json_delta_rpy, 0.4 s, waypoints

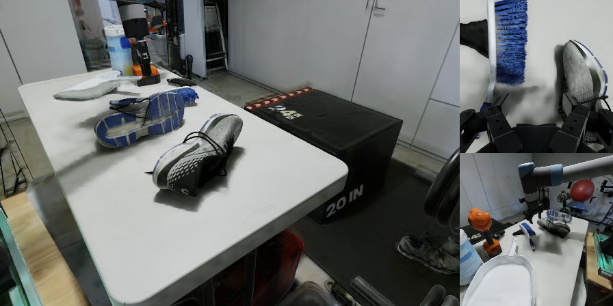R 584 259 138, -5 -27 -96, -34 -90 27, 70. Camera 139 -602 435, 57 61 -55, 73 -69 0

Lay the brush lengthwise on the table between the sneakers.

{"arm": {"position": {"x": 66.2, "y": 8.9, "z": -2.0}, "rotation": {"roll": 15.9, "pitch": -2.7, "yaw": -3.7}, "grip": 0.82}}
